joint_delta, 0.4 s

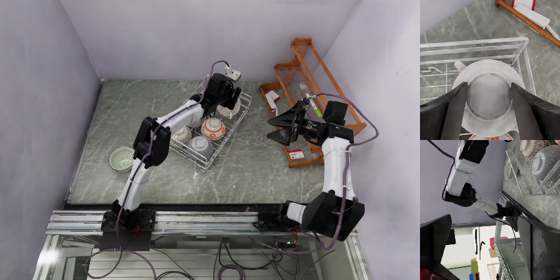R joints -18 69 64 -48 -77 28, 251 -209 317, 43 89 -18, 7 -23 -97, 90. L joints -38 132 114 -7 0 1, 514 -98 170, 71 -56 -42, -62 -79 0, 59. Camera -189 29 957, 52 -4 -86, 0 -100 4

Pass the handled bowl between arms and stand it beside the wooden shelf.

R500500500500500500501 L509379399594513451459
